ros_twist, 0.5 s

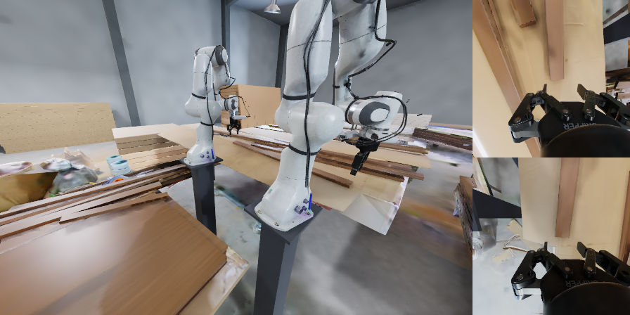R 351 -451 423, 0 8 -100, 100 -1 0, 76. L 418 522 422, -1 -7 -100, -99 12 0, 77. Camera -492 -571 737, 61 71 -36, 76 -65 1

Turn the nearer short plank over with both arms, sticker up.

right_twist: {linear: {x: 0.000, y: 0.000, z: -0.037}, angular: {x: 0.01, y: 0.00, z: -0.03}}
right_gripper: {position: 0.076}
left_twist: {linear: {x: 0.002, y: -0.001, z: -0.037}, angular: {x: -0.01, y: 0.00, z: 0.03}}
left_gripper: {position: 0.076}
